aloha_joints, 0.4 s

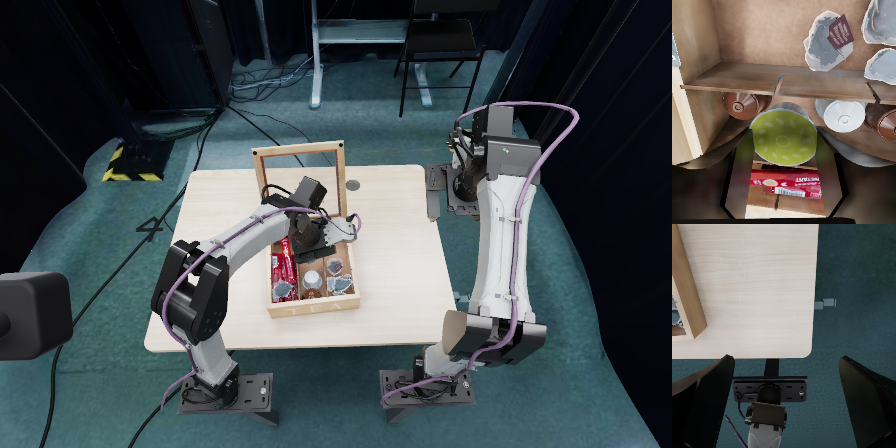R joints -11 87 110 -88 -4 -9, 277 -275 298, 43 -1 -90, -1 -100 1, 86. L joints -31 102 76 -46 11 52, 324 35 83, 17 -32 -93, -98 -12 -14, 48. Camera -133 -29 884, 56 0 -83, -3 -100 -1
[-0.535, 1.782, 1.326, -0.796, 0.185, 0.915, 0.55, -0.190, 1.515, 1.917, -1.529, -0.073, -0.160, 0.99]

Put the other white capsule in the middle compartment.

[-0.523, 1.839, 1.261, -0.717, 0.215, 0.937, 0.72, -0.190, 1.515, 1.917, -1.529, -0.073, -0.160, 1.00]
